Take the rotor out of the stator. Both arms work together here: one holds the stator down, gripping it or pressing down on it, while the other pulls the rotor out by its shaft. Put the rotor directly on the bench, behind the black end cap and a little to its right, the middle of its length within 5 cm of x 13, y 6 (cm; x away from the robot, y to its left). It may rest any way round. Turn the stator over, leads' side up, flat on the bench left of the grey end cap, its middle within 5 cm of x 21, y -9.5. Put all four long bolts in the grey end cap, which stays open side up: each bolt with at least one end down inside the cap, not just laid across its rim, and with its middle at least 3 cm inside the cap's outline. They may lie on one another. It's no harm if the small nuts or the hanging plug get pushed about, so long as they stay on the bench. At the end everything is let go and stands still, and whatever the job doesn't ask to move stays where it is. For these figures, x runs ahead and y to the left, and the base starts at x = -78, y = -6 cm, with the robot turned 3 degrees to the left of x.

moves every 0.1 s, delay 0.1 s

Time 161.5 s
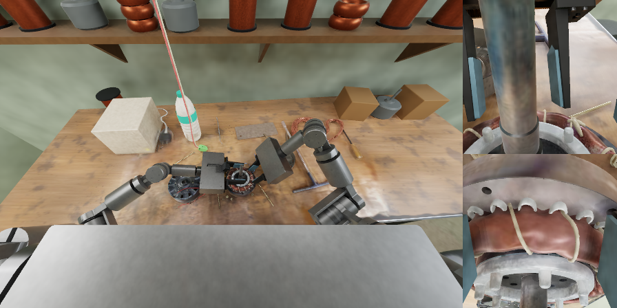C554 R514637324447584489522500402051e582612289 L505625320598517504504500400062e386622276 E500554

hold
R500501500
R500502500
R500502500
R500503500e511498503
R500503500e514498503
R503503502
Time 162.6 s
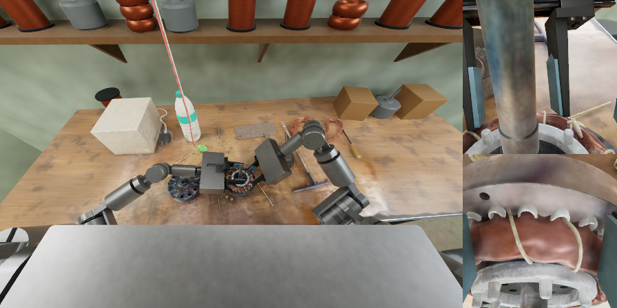C554 R514639324447584488522501403051e584611289 L505625320598517504504500400062e386622276 E500554

hold
R500501500
R500503500
R500502500
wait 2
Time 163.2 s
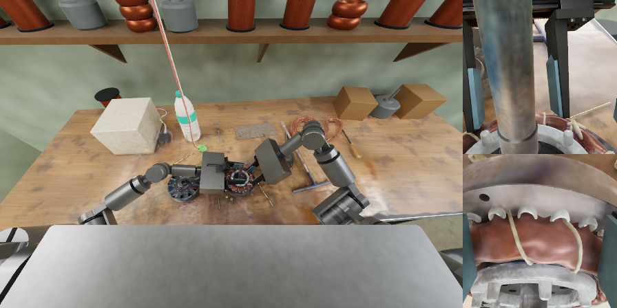C554 R514639324447584488523501403051e584611289 L505625320598517504504500400062e386622276 E500554

hold
L500500504500499500474
L499499508500499500474
L499499505500500500460
L500499501500500500461
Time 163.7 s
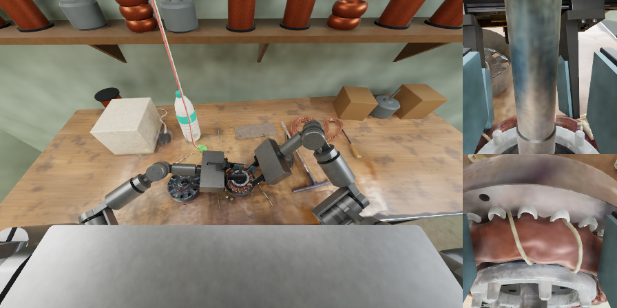C554 R514639324447584488523501403051e584611289 L505624322598517505505500400032e386621276 E500554

L500500500500500500477
L500500500501500500489
L500500500501500500489
L500500500500500500489
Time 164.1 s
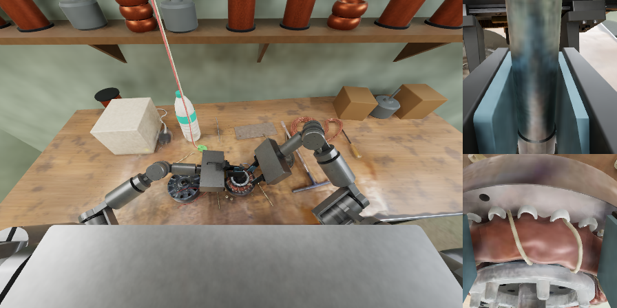C554 R514639324447584488523501403051e584611289 L505624322598517505505500400013e386621277 E500554

L500495500
L500492500
L500486500
L501479500
L501471501
